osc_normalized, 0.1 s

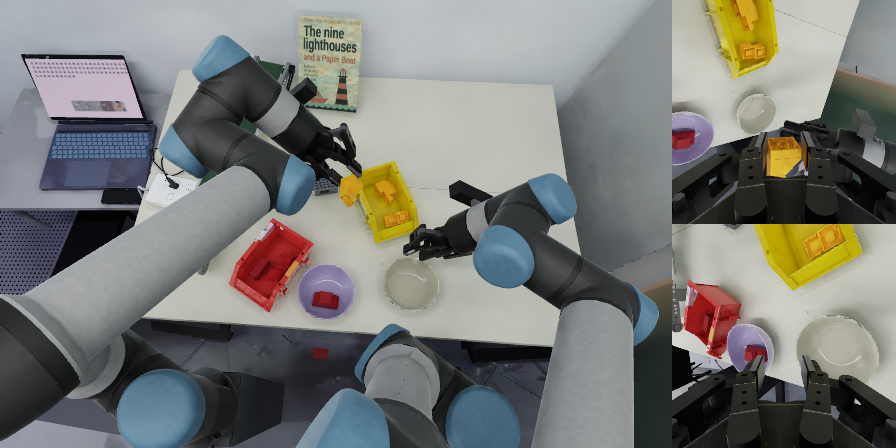R 312 -177 183, -1 52 -85, -4 -85 -52, 36. L 408 -21 315, -19 -67 -72, 19 -74 65, 32. Camera 31 -18 931, 41 1 -91, 5 -100 1

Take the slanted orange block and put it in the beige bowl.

[0.055, 0.122, 0.162, 0.140, 0.039, -0.038, 0.16, 0.000, 0.000, 0.000, 0.000, 0.000, 0.000, 1.00]
